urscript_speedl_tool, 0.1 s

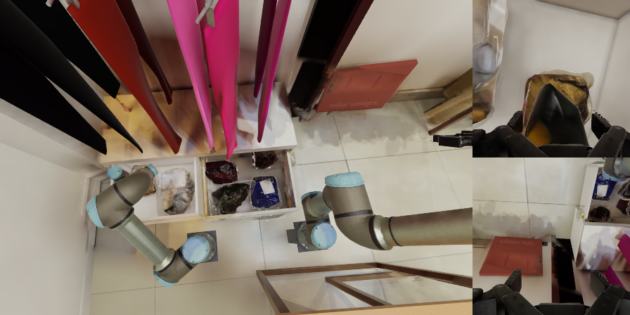R 660 661 294, -4 88 48, -99 2 -14, 88. L -669 1542 329, 0 100 0, -96 0 -30, 87. Camera 1764, 0 95 32, 100 0 0

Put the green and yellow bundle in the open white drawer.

speedl(in_tool([0.000, 0.000, 0.000, 0.00, 0.00, 0.00]), a=5) # right
rq_move(0) # right
speedl(in_tool([0.003, 0.001, 0.011, 0.00, 0.00, 0.00]), a=5) # left
rq_move(0) # left
